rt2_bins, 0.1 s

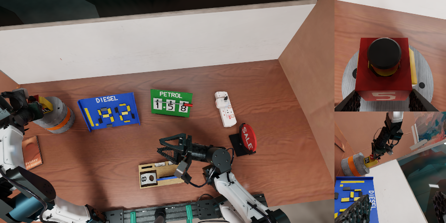R 215 -39 283, 23 96 17, 21 -22 95, 60. L 465 496 206, 72 18 -68, 23 -97 -1, 43. Camera 49 -50 878, 45 -3 -89, -10 -99 -2

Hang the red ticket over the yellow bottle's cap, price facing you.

0 128 128 128 128 128 128 95 126 128 132 129 127 128 101
